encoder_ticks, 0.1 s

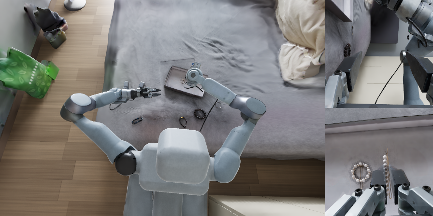R joints 27 60 -62 88 148 -15 76, 637 -106 78, 47 -7 -88, -23 -97 -4, 8. L joints 129 38 -49 -91 -146 33 69, 460 114 159, 15 -99 0, 0 0 100, 60. Camera -19 60 1149, 35 2 -94, 9 -100 1
2358,2729,1348,3046,3732,1879,2911,8,3519,2479,1489,1015,382,2421,2828,60

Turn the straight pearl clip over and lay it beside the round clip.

2364,2754,1335,3023,3729,1870,2932,2,3518,2480,1490,1015,381,2421,2829,60
